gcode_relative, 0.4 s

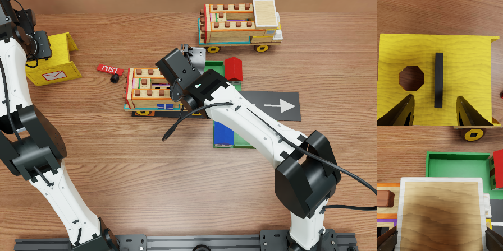R 415 19 150, 59 -2 -81, -4 -100 0, 63. L 534 445 141, 49 11 -86, 21 -98 -1, 39. Camera 18 44 908, 34 -2 -94, -3 -100 1

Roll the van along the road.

T1 G91 G1 X-0.3 Y-0.3 Z-1.5 A0.3 B0.0 C-0.2 S49.4
